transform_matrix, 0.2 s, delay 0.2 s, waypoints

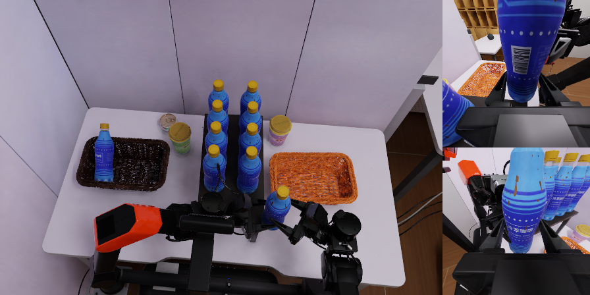R 150 -179 307, 43 90 1, 90 -43 1, 66. L 152 -170 263, 16 -99 -2, -99 -16 -1, 61. Camera -231 -58 1262, 50 4 -86, 9 -100 0
right matrix: -0.014 0.905 0.426 0.150 -0.007 -0.426 0.905 -0.179 1.000 0.010 0.012 0.307; gripper: 0.066
left matrix: -0.007 -0.988 0.157 0.152 -0.023 -0.157 -0.987 -0.170 1.000 -0.010 -0.021 0.263; gripper: 0.061

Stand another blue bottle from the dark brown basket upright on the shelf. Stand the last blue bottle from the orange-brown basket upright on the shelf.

right matrix: -0.004 0.907 0.421 0.150 -0.007 -0.421 0.907 -0.179 1.000 0.001 0.008 0.309; gripper: 0.082
left matrix: -0.004 -0.988 0.156 0.152 -0.030 -0.156 -0.987 -0.172 1.000 -0.008 -0.029 0.261; gripper: 0.044
